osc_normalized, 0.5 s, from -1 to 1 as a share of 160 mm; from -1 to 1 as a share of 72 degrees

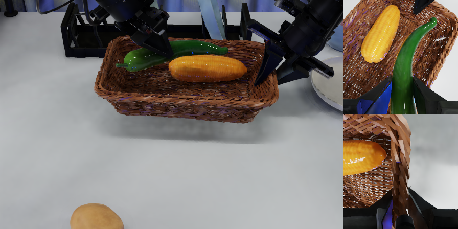R 454 -156 86, 3 51 -86, -8 -85 -51, 13. L 424 12 168, 12 -53 -84, -88 -45 16, 24. Camera -226 2 552, 79 0 -62, -1 -100 0

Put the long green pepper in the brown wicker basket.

[0.000, 0.000, 0.000, 0.000, 0.000, 0.000, 1.00, 0.074, -0.081, -0.410, -0.005, 0.001, -0.058, 1.00]
